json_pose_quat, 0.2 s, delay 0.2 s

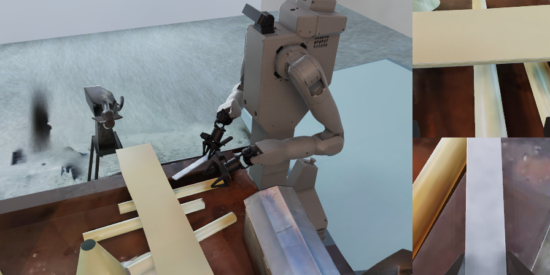R 375 28 118, 57 30 -77, 46 -89 0, 29. L 448 257 169, 93 3 -36, 1 -100 -4, 90. Camera 944 1553 1343, -29 -77 -56, -94 35 0
{"right": {"position": [0.375, 0.028, 0.118], "rotation": [0.081, -0.913, -0.224, -0.331], "gripper": 0.029}, "left": {"position": [0.448, 0.257, 0.169], "rotation": [0.021, -0.826, 0.008, -0.564], "gripper": 0.090}}

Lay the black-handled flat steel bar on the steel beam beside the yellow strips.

{"right": {"position": [0.375, 0.031, 0.098], "rotation": [0.080, -0.914, -0.228, -0.327], "gripper": 0.000}, "left": {"gripper": 0.089}}
